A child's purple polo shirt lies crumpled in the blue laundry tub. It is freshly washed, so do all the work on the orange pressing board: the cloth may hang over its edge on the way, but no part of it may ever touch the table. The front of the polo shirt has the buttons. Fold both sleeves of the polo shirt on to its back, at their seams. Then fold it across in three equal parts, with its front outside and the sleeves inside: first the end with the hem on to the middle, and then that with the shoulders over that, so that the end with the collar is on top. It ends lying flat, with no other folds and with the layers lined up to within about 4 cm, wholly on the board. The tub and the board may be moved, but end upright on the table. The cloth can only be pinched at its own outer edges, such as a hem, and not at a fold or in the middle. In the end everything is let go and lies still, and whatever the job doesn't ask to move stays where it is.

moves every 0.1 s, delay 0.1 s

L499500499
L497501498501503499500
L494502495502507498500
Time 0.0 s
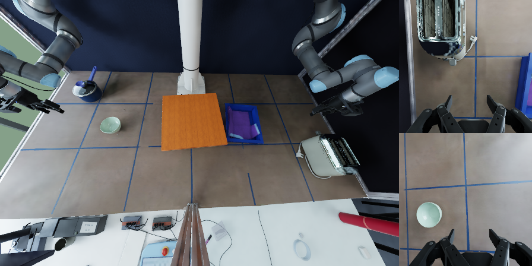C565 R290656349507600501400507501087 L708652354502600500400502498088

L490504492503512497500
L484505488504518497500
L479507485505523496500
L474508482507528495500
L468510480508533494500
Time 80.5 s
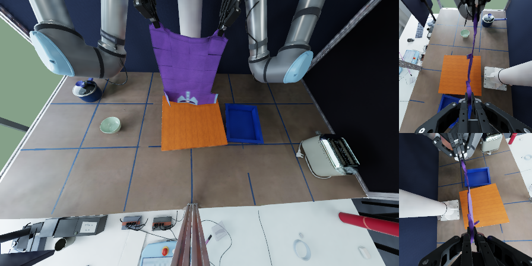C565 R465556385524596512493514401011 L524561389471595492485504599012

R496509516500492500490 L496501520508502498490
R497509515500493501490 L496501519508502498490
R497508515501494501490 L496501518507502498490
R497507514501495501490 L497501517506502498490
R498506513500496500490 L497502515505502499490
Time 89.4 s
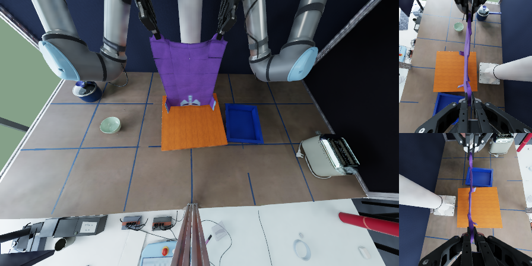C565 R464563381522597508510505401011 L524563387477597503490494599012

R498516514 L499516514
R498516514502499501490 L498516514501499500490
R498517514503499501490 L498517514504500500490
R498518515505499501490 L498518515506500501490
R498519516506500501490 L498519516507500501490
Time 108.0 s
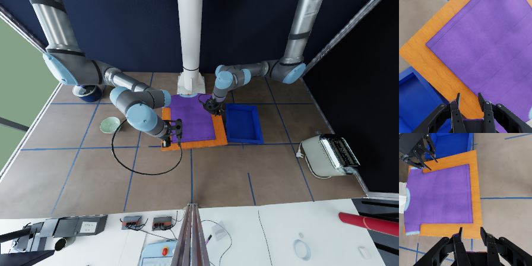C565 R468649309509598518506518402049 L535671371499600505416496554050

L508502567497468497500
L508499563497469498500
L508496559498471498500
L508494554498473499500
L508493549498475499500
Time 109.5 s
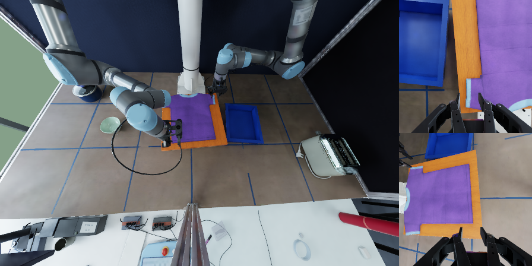C565 R468649309509598518506518402049 L540669404500600500400500497050

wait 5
R499501501
R499503504500502501500
R498508509500505502500
R496513517500508503500
R496519525500511504500
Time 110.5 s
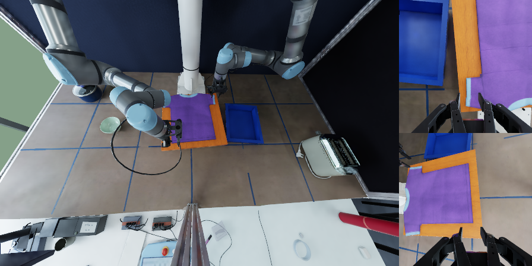C565 R467650310509598518504518402049 L540669404500600500400500497050

R494523533500513505500
R492527540500516506500
R490530547500519507500
R489532553499522508500
R487533558499524508500
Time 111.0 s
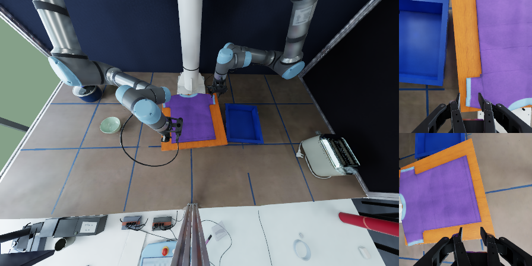C565 R465658321506598517486517403049 L540669404500600500400500497050

R485532562498526508500
R483531566498528508500
R481529569497529508500
R479526571497530508500
R478523573496531507500
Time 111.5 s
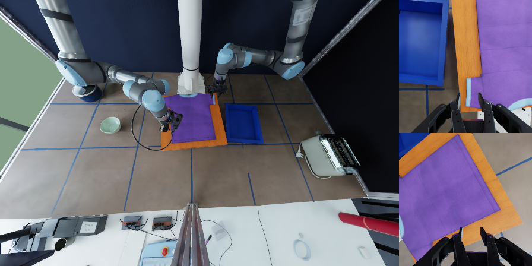C565 R461666338502599514461513409049 L540669404500600500400500497050

R476519573496532506500
R475515573495533506500
R475511572495533505500
R475506570495533504500
R475502567495532503500
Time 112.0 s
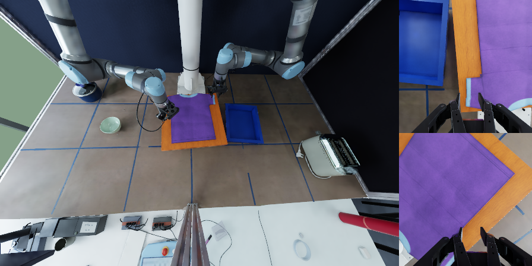C565 R454672359499600509432506427049 L540669404500600500400500497050

R475498563495531502500
R475495559495530501500
R476492555495528501500
R477490550495527500500
R479489545496525500500
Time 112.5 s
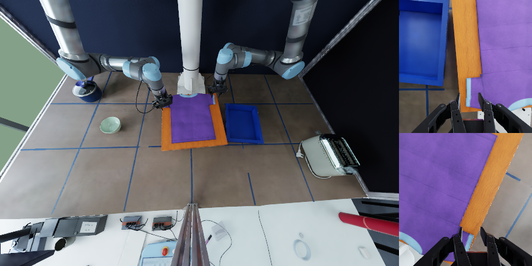C565 R446672378498600504412501452049 L540669404500600500400500497050

R481488540497522499500
R484488534497520499500
R487489528498516499500
R490490522498513499500
R493493516499509499500
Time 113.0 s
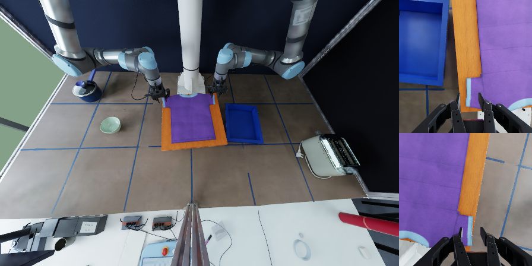C565 R441668389499600501404500474049 L540669404500600500400500497050

R495495511499506500500
R497497507500503500500
R499498504
R499499503
hold
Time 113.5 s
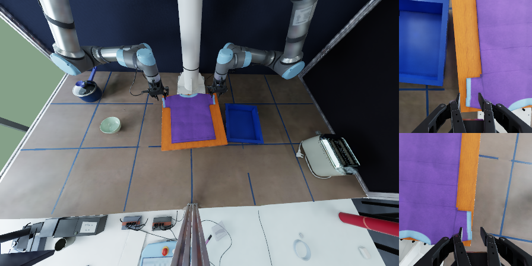C565 R440667392500600500402500480049 L540669404500600500400500497050

hold
hold
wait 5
R501504499 L500503499
R502508498 L500506499
R502511498 L500509499
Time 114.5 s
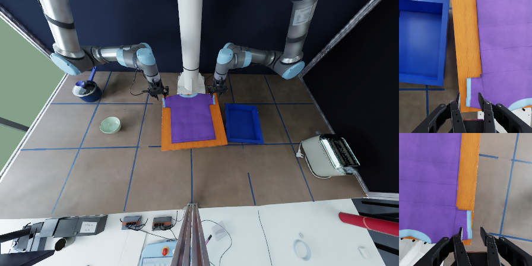C565 R440667392500600500402500480049 L540669404500600500400500497050

R502513498 L500511498
R502513498 L500511498
R502513498 L500511499499499500500
R502512499499501500500 L500510499
R502511499 L500509499
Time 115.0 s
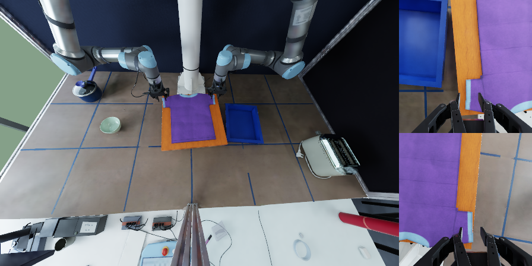C565 R440671392500600501402500480049 L540672403500600500400500497050

R501510499 L501508499
R501509499 L501508500
R501508499 L501507500
R501507499 L501507500
R501506499 L500506500
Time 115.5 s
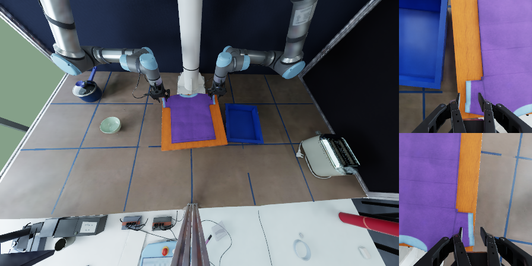C565 R441673392500600500402500480049 L540674403500600499400500496050

R501506499 L500506500
R501505499 L500505500
R501505499 L500505500
R501505499 L501504500
R501505499 L501504500
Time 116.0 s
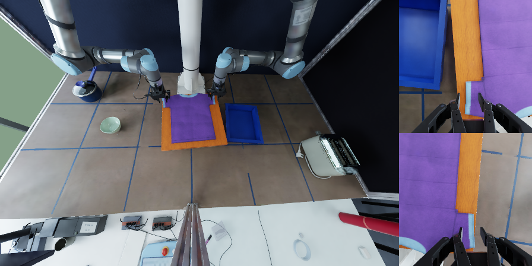C565 R441675392500600500402500480049 L540675403500600499400500496050

R501505499 L501504500
R501505499 L501505500
R501504499 L501505500
R501504499 L500505500
R501504499 L500505500
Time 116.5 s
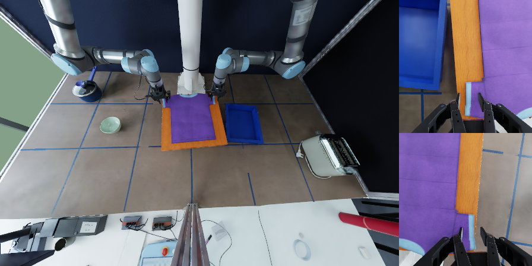C565 R441676392500600500402500480049 L540676403500600499400500496050

R501503499500500500460 L500504500500500500460
R501502499500500500460 L500502500500500500460
R501501499500500500460 L501502500500500500460
hold
R501500499500500499465 L501501500500500500460
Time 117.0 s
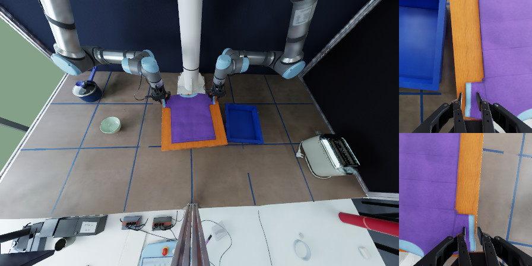C565 R441677392500600500402500481027 L540676403500600499400500496033

R500500499500500499480 L501501500500500500474
R500500499500500500488 L500501500500500500488
R499500499500500500488 L500500500500500500489
R499501499500500500488 L500500500500500500489
hold
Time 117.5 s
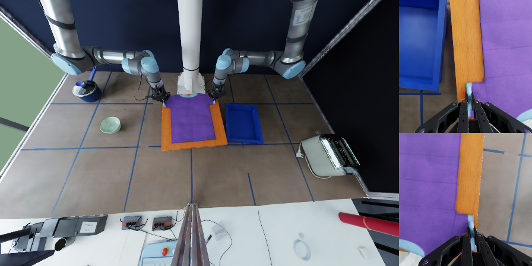C565 R441677391500600500402500480011 L540677403500600499400500496011

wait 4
R503485500500502500490 L496486499501499500490
R506470499500503501490 L492472499501498500490
R516458499500506501490 L484459496501495500490
R524450500500509500490 L476451493501492500490
R527457500500509500490 L474458492501491500490
R527466500500509500490 L474466492500491501490
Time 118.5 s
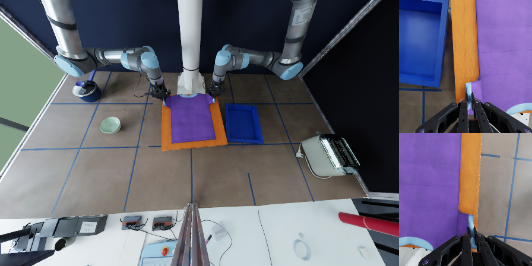C565 R444669391500600500401500485011 L537669402500600500400500493011

R525475500500509500490 L476475493500491501490
R524481500500508500490 L477481493500492501490
R521485500500507500490 L480485494500493500490
R521491500500507501490 L480491494501493498490
R521496500500507503490 L480496493501493497490
